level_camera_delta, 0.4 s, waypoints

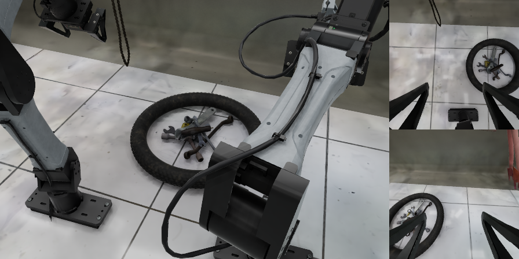R 255 319 564, 21 54 82, 97 0 -25, 98. L -270 320 720, 14 87 47, 96 0 -29, 98. Camera 641, 0 66 75, 100 0 0

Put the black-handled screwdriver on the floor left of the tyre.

L526524495494512502489
